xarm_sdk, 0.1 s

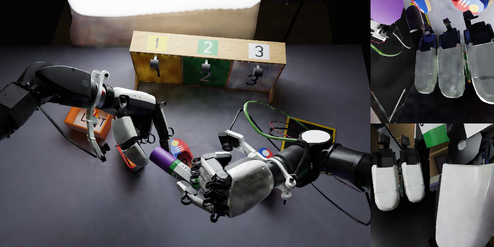R 296 43 179, -18 68 -71, 56 -52 -65, 31, tips 40 99 68, 43 43 73, 22 73 5, 37 71 -9, 48 71 -25. L 353 116 170, -60 -79 10, 57 -52 -64, 54, tips 43 -112 72, 43 -32 76, 22 -72 11, 34 -72 -3, 47 -70 -18. Camera 173 51 726, 40 1 -92, 2 -100 0
right.set_servo_cartesian([296.4, 43.3, 178.9, -137.6, -16.7, 32.4])
right.set_gripper_position(284)
right.move_thumb(39.9, 99.1, 67.8)
right.move_index(43.0, 42.9, 73.2)
right.move_middle(22.1, 73.4, 4.7)
right.move_ring(36.9, 71.4, -9.0)
right.move_little(48.3, 70.6, -25.5)
left.set_servo_cartesian([352.9, 115.5, 170.1, -81.1, 49.4, 149.4])
left.set_gripper_position(497)
left.move_thumb(43.3, -112.1, 72.4)
left.move_index(43.2, -31.9, 75.8)
left.move_middle(21.9, -72.2, 10.8)
left.move_ring(34.3, -71.6, -3.3)
left.move_little(47.0, -70.1, -18.2)

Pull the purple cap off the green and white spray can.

right.set_servo_cartesian([296.2, 43.3, 178.9, -137.6, -16.8, 32.4])
right.set_gripper_position(93)
left.set_servo_cartesian([349.4, 110.2, 172.3, -81.2, 49.9, 149.4])
left.set_gripper_position(551)
left.move_thumb(43.4, -111.4, 72.3)
left.move_index(43.3, -32.5, 75.7)
